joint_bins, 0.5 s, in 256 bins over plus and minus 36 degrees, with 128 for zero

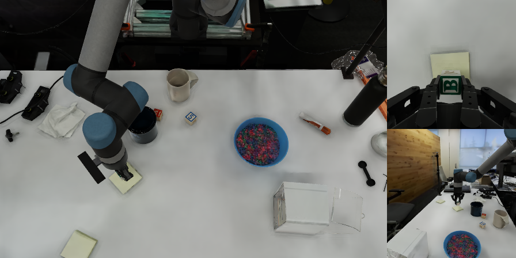R joints -211 -56 99 -133 -90 19, 604 -202 69, 0 0 -100, -77 -64 0, 28. Camera 964 19 1060, -45 0 -89, 0 100 0

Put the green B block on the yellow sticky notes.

128 136 130 119 128 128 1
